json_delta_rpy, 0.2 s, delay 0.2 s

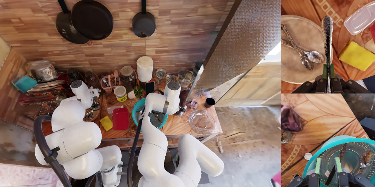R 319 -162 202, -2 -2 -100, -80 60 0, 29. L 404 405 151, -1 0 -100, -39 -92 0, 8. Camera -91 28 1210, 49 0 -87, -5 -100 -2

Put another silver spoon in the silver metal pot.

{"right": {"position": {"x": 8.8, "y": 16.9, "z": -4.3}, "rotation": {"roll": -0.3, "pitch": -0.1, "yaw": -3.4}}, "left": {"position": {"x": 4.7, "y": 18.7, "z": -5.7}, "rotation": {"roll": -0.3, "pitch": 0.3, "yaw": -2.9}, "grip": 0.00}}
